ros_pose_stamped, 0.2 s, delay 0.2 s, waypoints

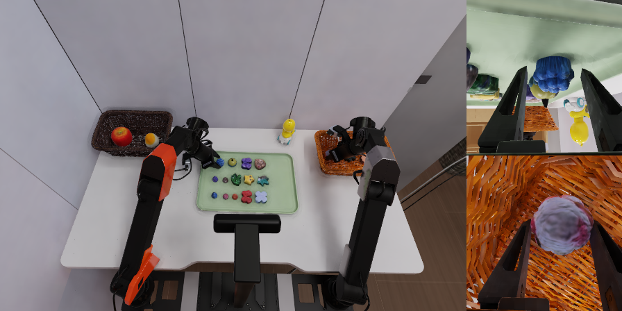R 493 -377 33, 37 21 -91, 50 -86 0, 45. L 455 86 24, 12 -56 -82, 98 20 0, 45. Camera -111 29 900, 56 0 -83, 2 -100 2
right_pose: {position: {x: 0.4925, y: -0.3775, z: 0.0333}, orientation: {x: -0.942, y: -0.255, z: -0.210, w: 0.056}}
right_gripper: {position: 0.0455}
left_pose: {position: {x: 0.4546, y: 0.0864, z: 0.0237}, orientation: {x: 0.601, y: 0.740, z: -0.192, w: 0.234}}
left_gripper: {position: 0.0449}

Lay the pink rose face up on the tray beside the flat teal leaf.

right_pose: {position: {x: 0.4925, y: -0.3775, z: 0.0483}, orientation: {x: -0.942, y: -0.256, z: -0.208, w: 0.057}}
right_gripper: {position: 0.0000}
left_pose: {position: {x: 0.4546, y: 0.0864, z: 0.0337}, orientation: {x: 0.600, y: 0.740, z: -0.191, w: 0.235}}
left_gripper: {position: 0.0460}
